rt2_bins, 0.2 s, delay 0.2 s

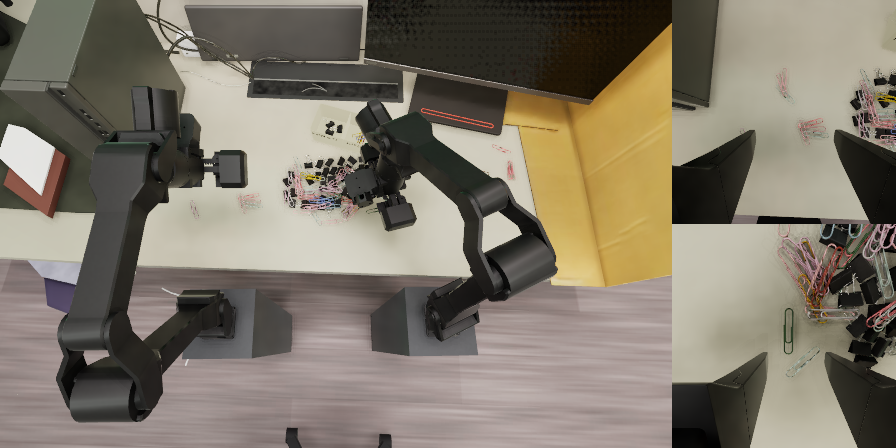R 255 -116 53, -1 0 -100, 97 24 -1, 44. L 262 230 173, 45 0 -90, -1 -100 0, 60. Camera -46 -4 772, 32 -1 -95, -1 -100 1

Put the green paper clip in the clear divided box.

0 125 130 116 128 128 129 201 128 128 128 128 128 128 76
